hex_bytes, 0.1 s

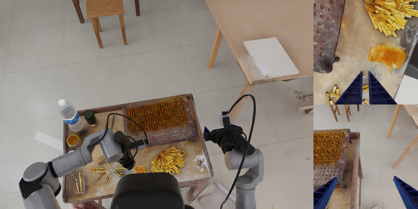R 260 1054 467, -16 60 78, 98 1 19, 103. L -138 1165 336, 24 97 7, 44 -5 -90, 12. Camera 1248, -1 88 48, 100 2 0

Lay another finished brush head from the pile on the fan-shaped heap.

80080080080080080000075E7CA7CA7EB7EA862E32
